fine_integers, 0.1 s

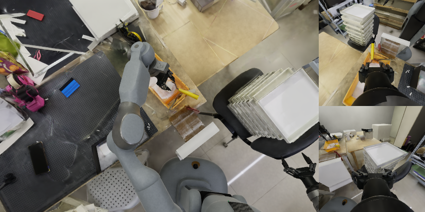R 296 -342 127, 78 22 -59, 26 -96 -1, 102. L 573 272 123, -15 -49 -86, -95 30 -1, 49. Camera 298 305 1200, 15 2 -99, 11 -99 0
29573,-34239,12733,-26700,-3505,-13535,10180,57290,27171,12282,15810,-21597,4448,4853

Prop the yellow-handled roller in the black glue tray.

29573,-34239,12733,-26700,-3505,-13535,10180,57822,26501,11949,15557,-21834,4271,4831
